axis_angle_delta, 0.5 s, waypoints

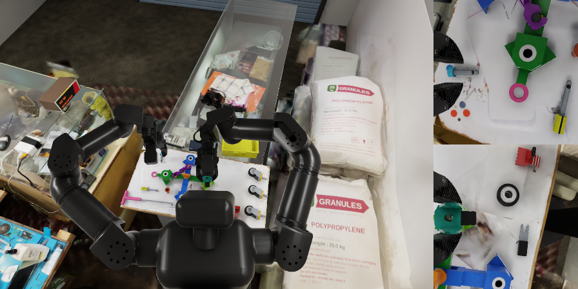R 330 -2 77, -23 0 -97, -3 100 1, 38. L 466 222 54, 10 -1 -100, -9 100 -2, 27. Camera -159 -7 1091, 55 -3 -84, -2 -100 3

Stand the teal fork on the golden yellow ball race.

right position: 0.0 -0.1 -0.2; rotation: -0.80 0.26 -0.54 0.4; gripper: 0.0
left position: 0.0 0.0 0.0; rotation: -0.14 -0.11 0.98 0.1; gripper: 2.7
